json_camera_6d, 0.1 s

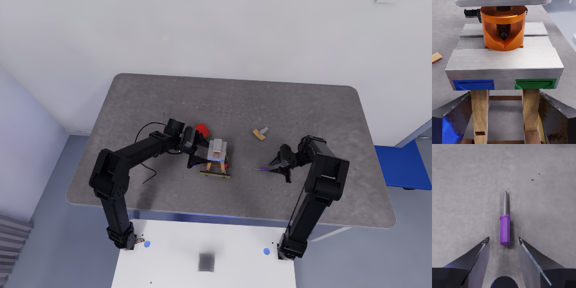R 244 105 1030, -69 33 64, 5 -86 50, 27. L -23 43 957, 91 31 28, -14 86 -49, 61. Camera 973, 0 -50 -86
{"right": {"position": [0.244, 0.105, 1.030], "rotation": [-0.717, -0.381, -0.583, 0.052, -0.864, 0.501], "gripper": 0.027}, "left": {"position": [-0.023, 0.043, 0.957], "rotation": [0.388, -0.410, -0.826, -0.141, 0.859, -0.492], "gripper": 0.061}}

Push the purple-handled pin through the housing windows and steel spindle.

{"right": {"position": [0.238, 0.107, 1.038], "rotation": [-0.716, -0.387, -0.581, 0.062, -0.864, 0.500], "gripper": 0.025}, "left": {"position": [-0.024, 0.044, 0.960], "rotation": [0.406, -0.412, -0.816, -0.134, 0.856, -0.499], "gripper": 0.021}}
